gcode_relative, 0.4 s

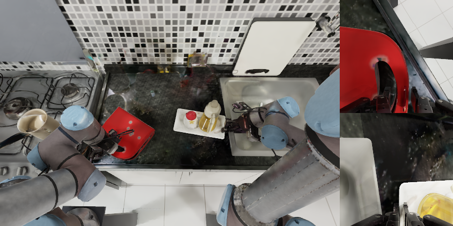R 415 -259 160, 9 50 -86, 15 85 50, 8. L 300 271 203, 0 0 -100, -84 54 0, 36. Camera 74 -4 948, 48 1 -87, 1 -100 -1

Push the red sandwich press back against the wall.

T1 G91 G1 X0.0 Y0.0 Z0.0 A0.0 B0.0 C0.0 S0.0
T2 G91 G1 X0.6 Y0.2 Z-6.3 A0.0 B0.0 C0.0 S35.5
